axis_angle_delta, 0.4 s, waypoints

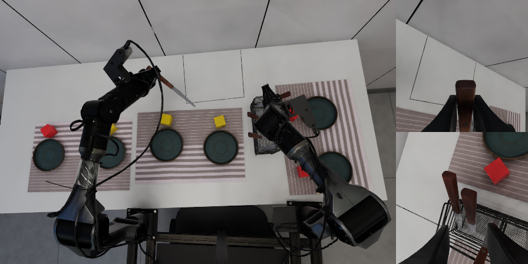R 365 -204 214, 41 -29 -86, -89 -34 -31, 34. L 457 171 331, 67 -37 -65, 18 -76 62, 15. Camera 146 -9 979, 20 8 -98, -5 -99 -9

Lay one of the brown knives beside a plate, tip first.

right position: 0.1 -0.1 0.0; rotation: -0.96 -0.26 -0.13 0.3; gripper: 3.4
left position: 0.5 12.0 -4.3; rotation: -0.09 0.37 0.92 29.2; gripper: 1.0
